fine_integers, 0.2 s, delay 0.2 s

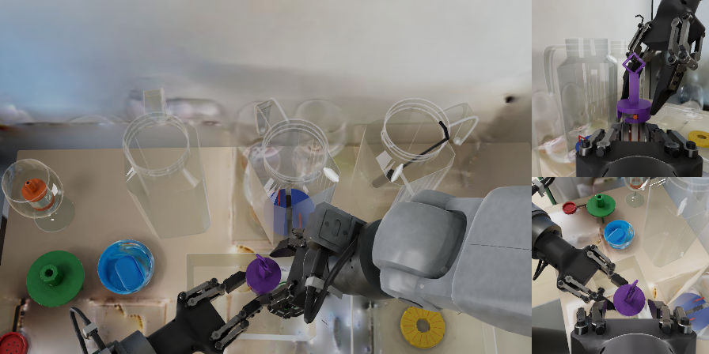R 324 -43 163, 14 46 -87, 95 -32 -1, 62. L 329 -38 125, 58 -80 -17, -81 -59 0, 31. Camera 115 -36 962, 40 -1 -92, -2 -100 0
32390,-4314,16258,-22602,-16175,-5745,6151,32856,-3808,12534,18132,-9259,15303,3137

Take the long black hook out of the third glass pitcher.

33213,-8742,23347,-25607,-16203,-4565,5022,30364,3118,11571,19147,-7674,16333,1837
